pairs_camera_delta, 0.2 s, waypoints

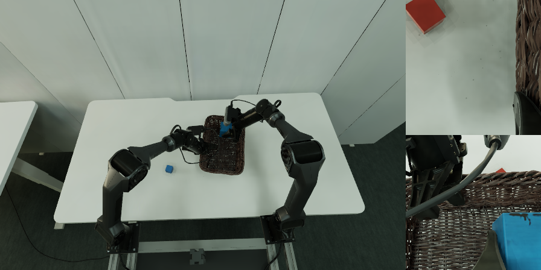R 100 -21 953, -61 34 72, 14 -85 51, 50. L 11 77 1000, 38 31 87, 92 -7 -38, 10. Camera 998, -2 -51 -86

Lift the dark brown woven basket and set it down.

R: position x=-1 y=+20 z=+35 rotation rx=-0.2 ry=-1.3 rz=-0.4 grip=-40 | L: position x=+0 y=+0 z=+0 rotation rx=+0.1 ry=+0.0 rz=-0.1 grip=-10
